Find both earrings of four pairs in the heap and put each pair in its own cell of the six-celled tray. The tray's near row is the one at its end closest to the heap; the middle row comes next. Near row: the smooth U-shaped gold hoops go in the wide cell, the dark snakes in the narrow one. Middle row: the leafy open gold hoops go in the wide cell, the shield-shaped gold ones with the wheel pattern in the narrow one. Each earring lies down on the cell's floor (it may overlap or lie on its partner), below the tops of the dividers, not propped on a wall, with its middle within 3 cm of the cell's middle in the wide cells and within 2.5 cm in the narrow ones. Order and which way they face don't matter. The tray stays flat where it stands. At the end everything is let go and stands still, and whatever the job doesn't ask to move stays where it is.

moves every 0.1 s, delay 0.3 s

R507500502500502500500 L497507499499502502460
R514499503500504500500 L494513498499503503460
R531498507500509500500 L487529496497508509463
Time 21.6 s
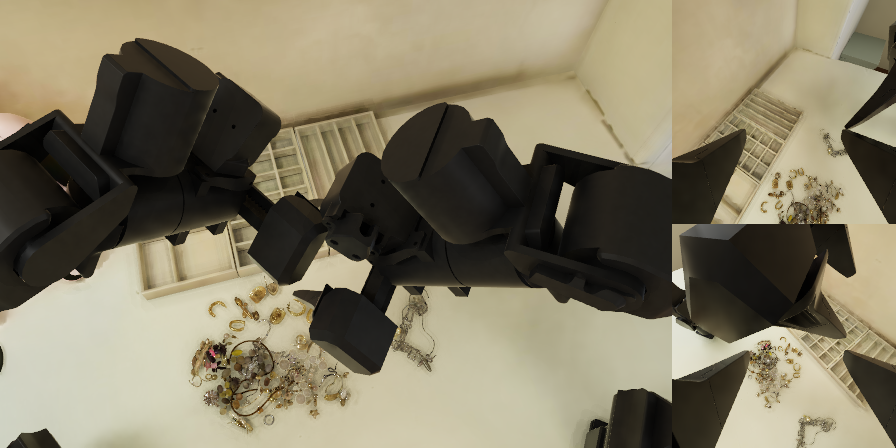C562 R495619303432567528539500592086 L486614321552565555572501431087

R545497511501514501500 L481542494494513514484
R559496515501521501500 L476554493491519520505
R564496515501526501500 L473559492490523524500
R567496515501529501500 L472562492490525527500
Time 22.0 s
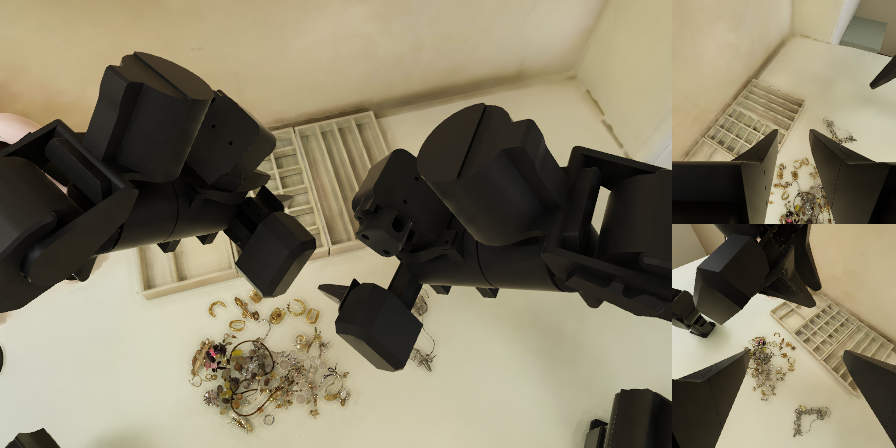C562 R506618305435567536549500587086 L482625319549573547564505424034

R567496515501529500500 L472561491489526528500
R568495516501528501500 L473561491489526528500
R567496515502528501500 L472561492489525527500
R561497513502523501500 L476557493491520522500
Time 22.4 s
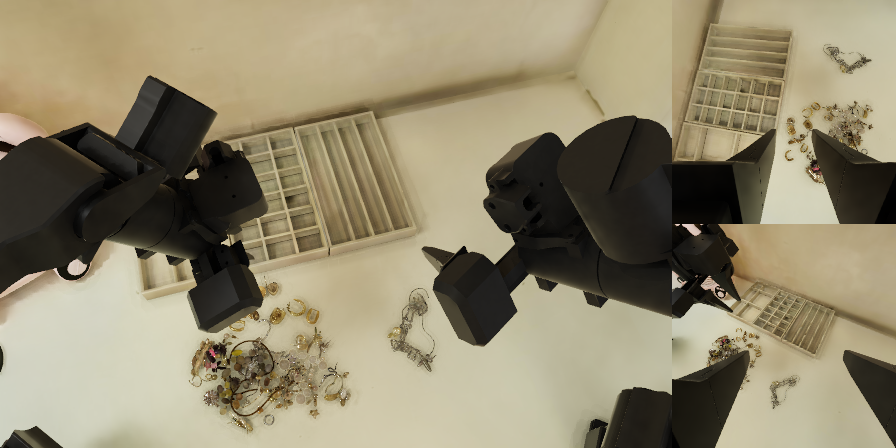C562 R529616310451566557575499566086 L472646316535591523537509407033

R555497512501518500500 L479552495493516518500
R538498508500511500500 L488536497496510511500
R523498504500506500500 L495523499498506506500
R510499502 L499510500
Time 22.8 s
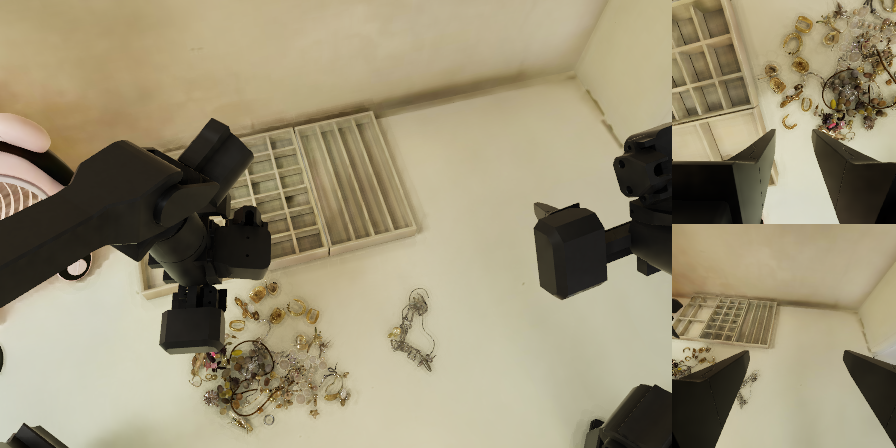C562 R556614316474564572594499535086 L462669313506600502503502400033

R503499501 L500504500
hold
hold
hold
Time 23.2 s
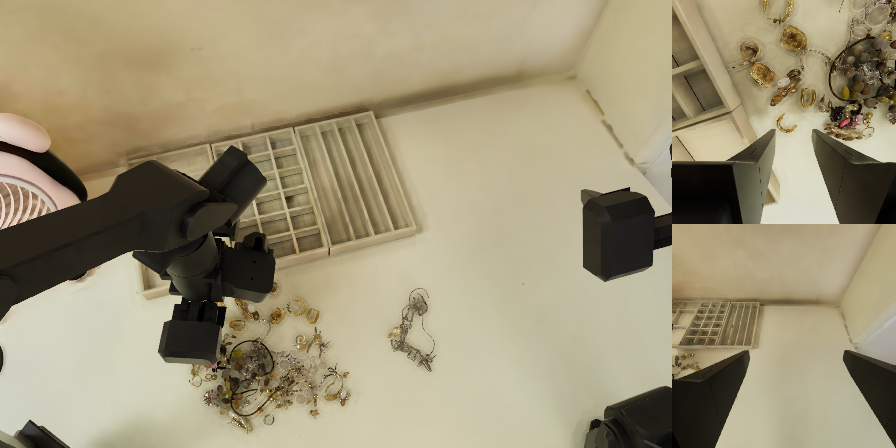C562 R564614318479564573596500528086 L460677312498600499495499400033

L500503504500514500500
L500505506501529500500
L500510505501525500500
L500514502500514500500
L500512501499504500500
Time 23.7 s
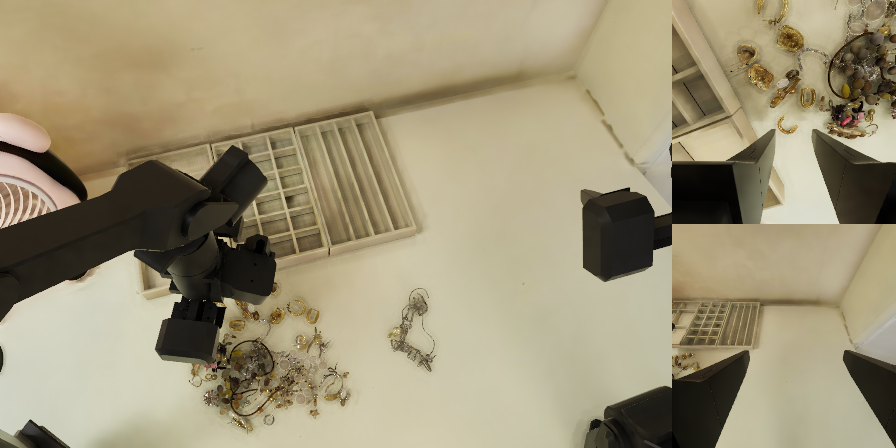C562 R564614318479564574596500528086 L460678313499600499476499403033

L501508500
L500504500
hold
hold
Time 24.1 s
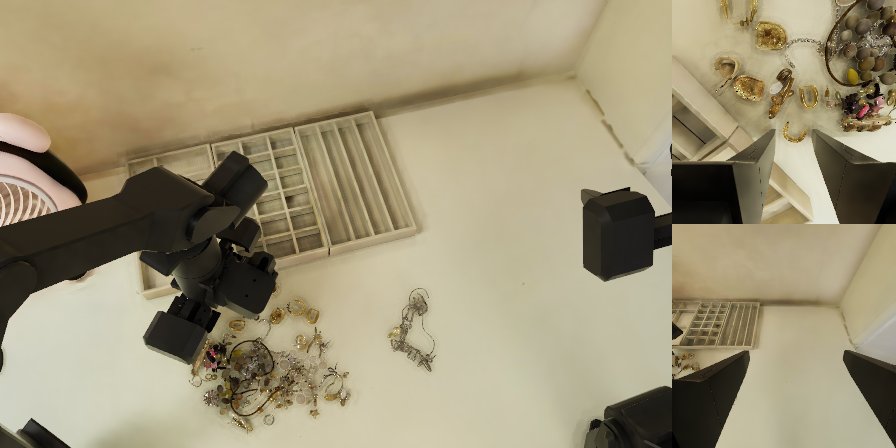C562 R564614318479564574596500528086 L460682314499600499464499407033

hold
L500500500500500500495
L500500500500500500495
L500500500500500500492
L500500500500500500492
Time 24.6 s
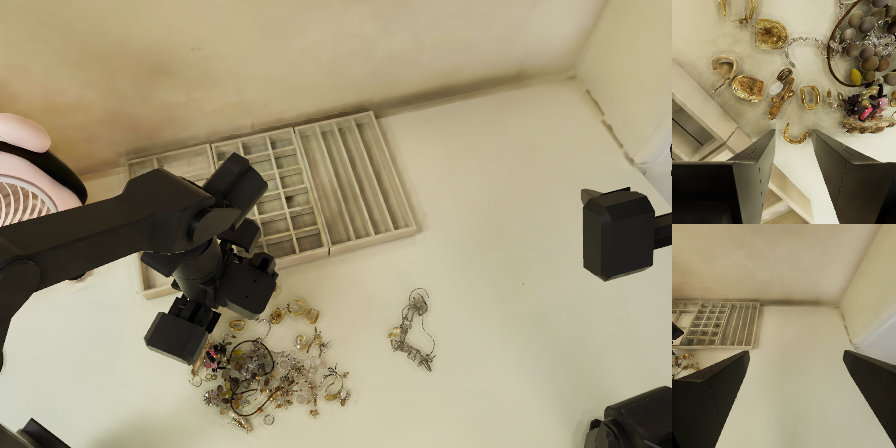C562 R564614318479564574596500528086 L460683314499600499465499406030

L501500501501500500495
L500500500500500500492
L500500499500500500495
L500500500500500500495
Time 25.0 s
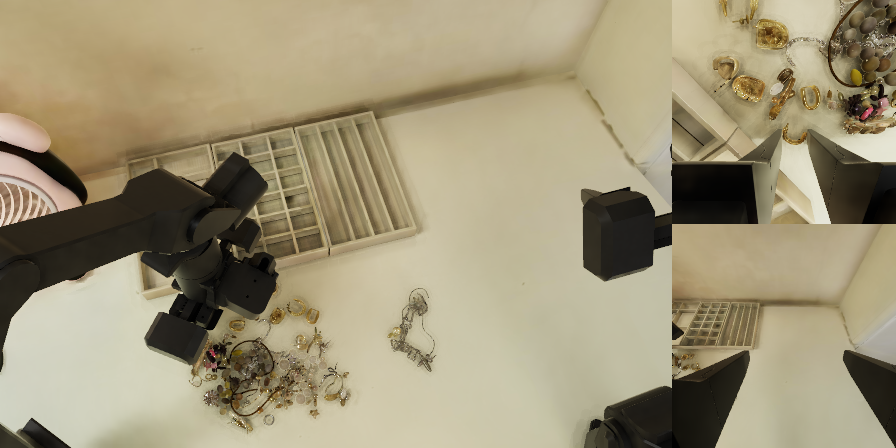C562 R564614318479564574596500528086 L460683314499600499465499406021

L500500500500500500506
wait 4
L500493499500500500508
L500485499
L498470509502495500500
L496460516504490500500
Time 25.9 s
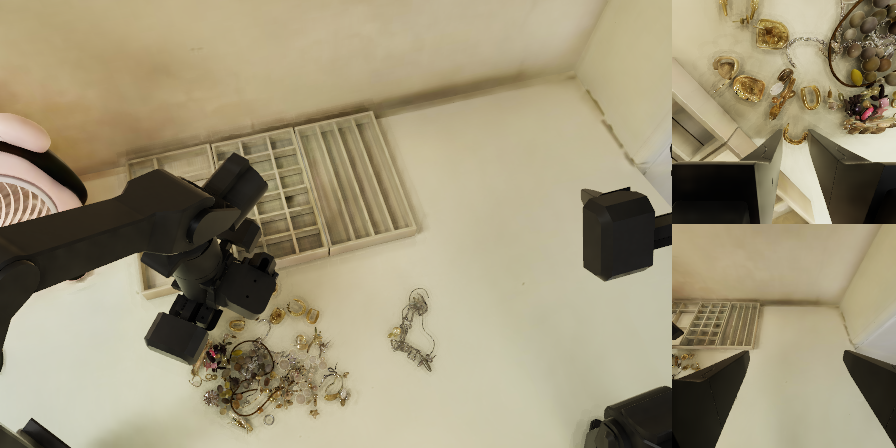C562 R564614318479564574596500528086 L460682314499600500465499406020

L490469540509479499500
L485484560512472500500
L482493569513468500500
L484493569513468500500
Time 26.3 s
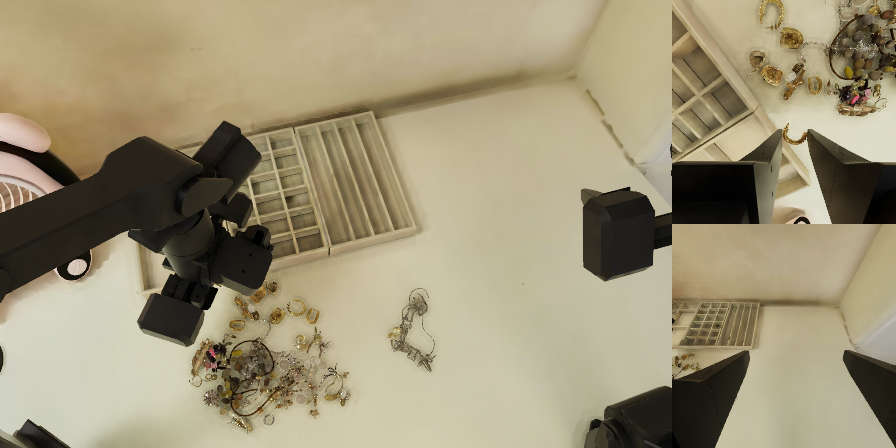C562 R564614318479564574596500528086 L459671318499600503474502403021

L487506557511475499500
L490518546508482499500
L494525524504491500500
L498523509502497500500
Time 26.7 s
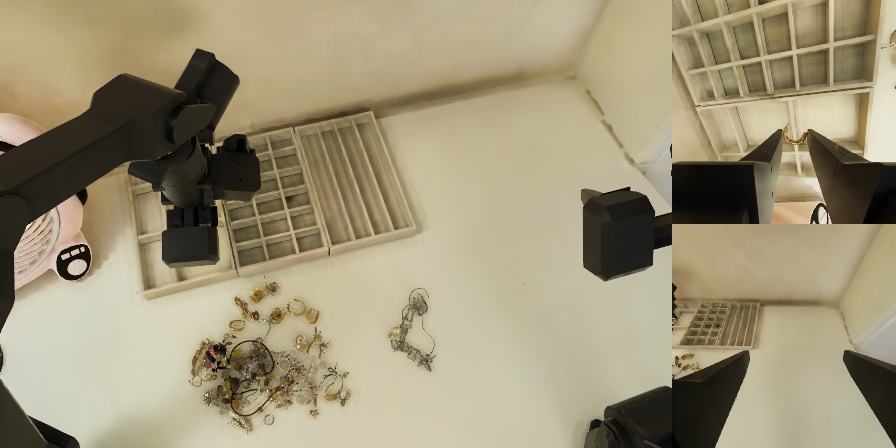C562 R564614318479564574596500528086 L452669347493598521520522405021

L500517500
L500512500
L500505501
hold
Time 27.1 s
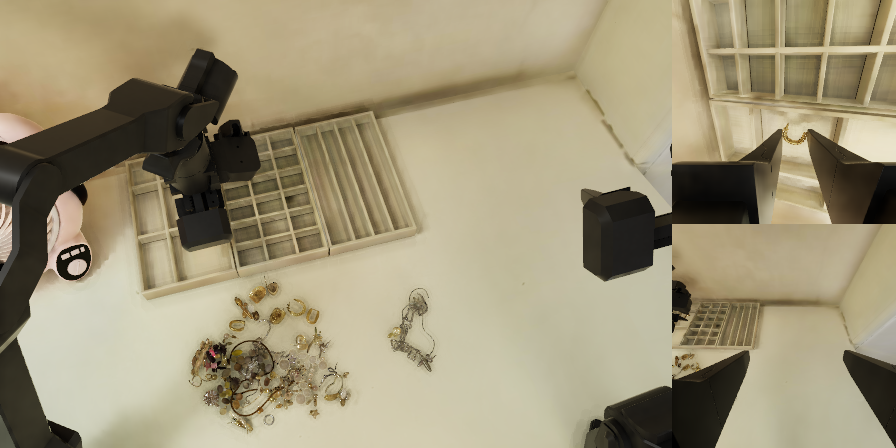C562 R564614318479564574596500528086 L451678353491597523527525407021

hold
hold
L500500500500500500514
L501499500500500500506
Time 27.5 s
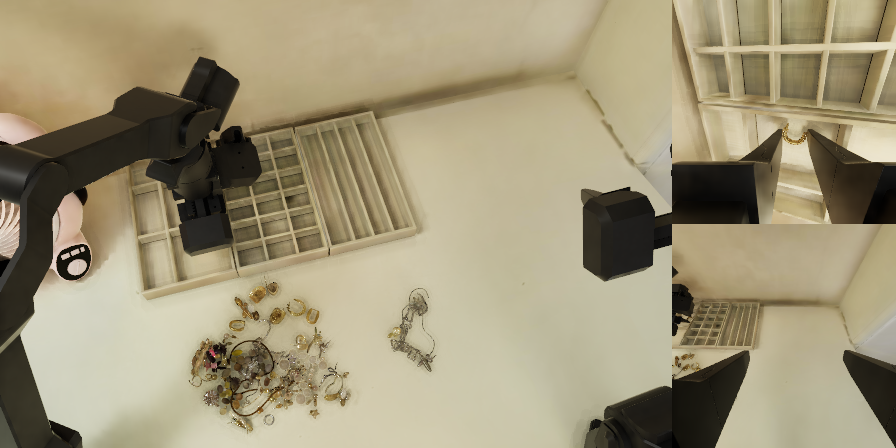C562 R564614318479564574596500528086 L451680353491597523527525407021

L500493500
L500488500500500500495
L501480497500498500506
L502475492499497499500
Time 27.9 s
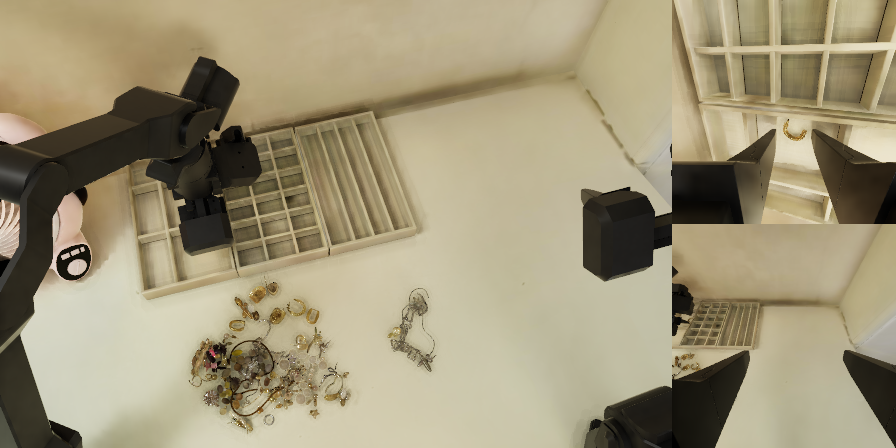C562 R564614318479564574596500528086 L451680353491597523527525407026

L509481473497486497500
L516489457495477495500
L521497446493467493511
L521500443492462492511
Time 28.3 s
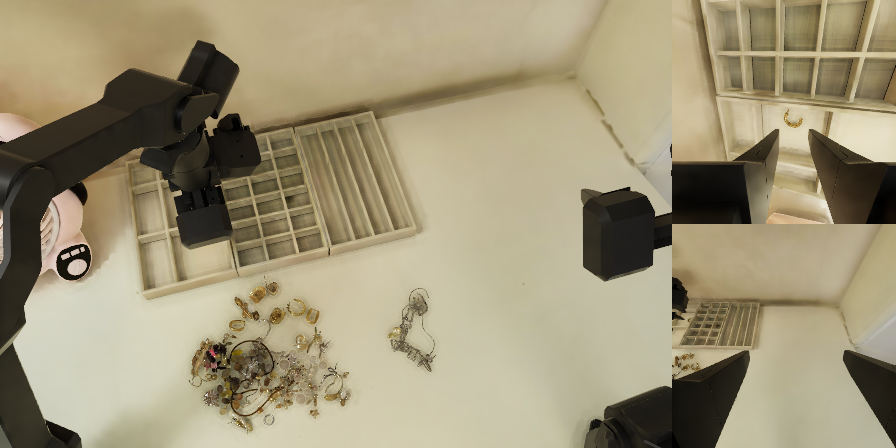C562 R564614318479564574596500528086 L452672350491597522531524408026

L521501441492460491496
L522501441492461491491
L519505449493469493500
L516508456495475495500
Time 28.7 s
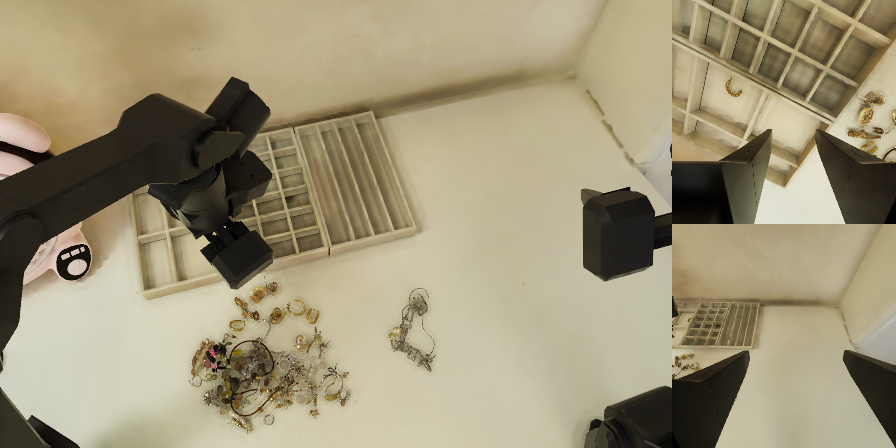C562 R564614318479564574596500528086 L460670326492599508576511436027

L510511473497485497500
L505512488498492498500
L501508497
L500503499
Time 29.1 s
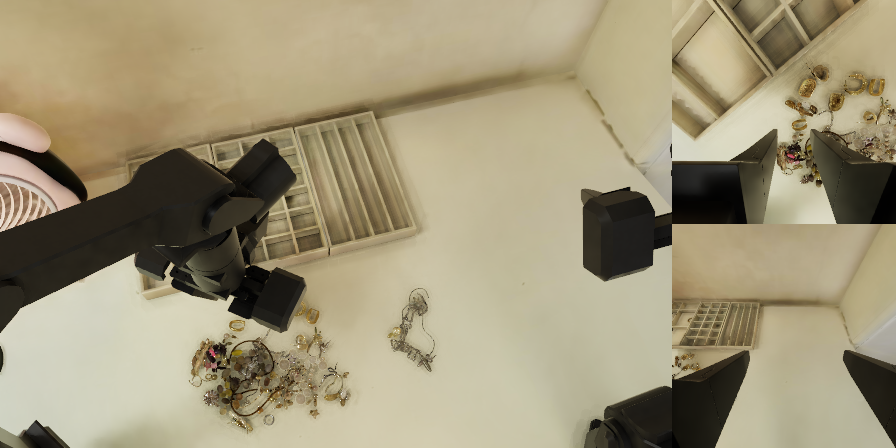C562 R564614318479564574596500528086 L466672310497600500593503465029

hold
hold
hold
L500506500501501500500
